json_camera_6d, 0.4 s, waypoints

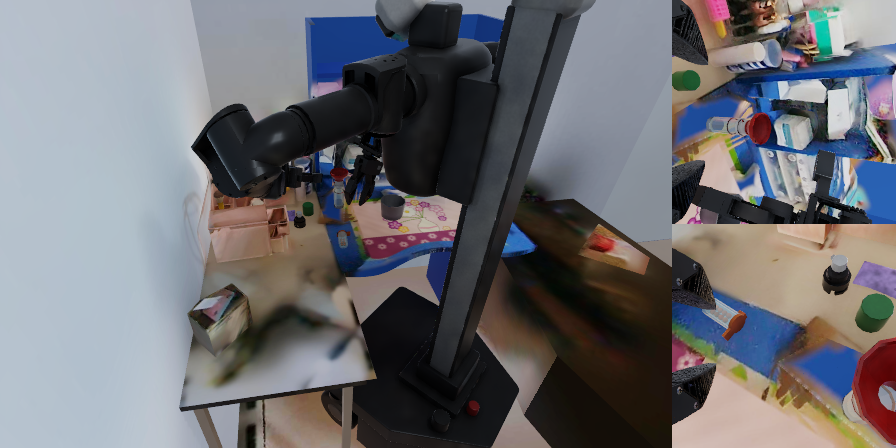R 64 -72 1276, -31 89 33, 74 0 68, 52. L -93 -158 1167, 32 -17 93, 94 19 -29, 85. Camera 795, 0 -81 -58
{"right": {"position": [0.064, -0.072, 1.276], "rotation": [-0.603, -0.455, 0.655, 0.735, 0.001, 0.678], "gripper": 0.052}, "left": {"position": [-0.093, -0.158, 1.167], "rotation": [0.128, -0.967, -0.221, 0.938, 0.190, -0.291], "gripper": 0.085}}

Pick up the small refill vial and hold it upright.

{"right": {"position": [0.035, -0.011, 1.243], "rotation": [-0.252, -0.325, 0.911, 0.965, -0.008, 0.264], "gripper": 0.052}, "left": {"position": [-0.127, -0.129, 1.118], "rotation": [0.087, -0.927, -0.364, 0.934, 0.203, -0.293], "gripper": 0.085}}
